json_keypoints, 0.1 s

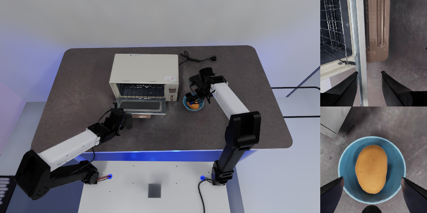R 395 -221 115, 32 15 -94, 43 -90 0, 73. L 300 185 107, 77 1 -64, -64 3 -76, 31. Camera -128 -34 917, 50 1 -86, 1 -100 -1
{"right": {"points": [357.6, -239.1, 227.2, 375.1, -178.5, 114.9, 415.7, -262.8, 114.7]}, "left": {"points": [207.8, 184.0, 184.4, 283.1, 185.6, 87.5, 316.2, 184.0, 126.9]}}

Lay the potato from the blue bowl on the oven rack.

{"right": {"points": [357.4, -238.9, 226.9, 374.8, -177.9, 114.7, 415.7, -263.0, 114.4]}, "left": {"points": [202.9, 183.0, 168.5, 277.1, 182.7, 70.9, 310.2, 181.9, 109.2]}}
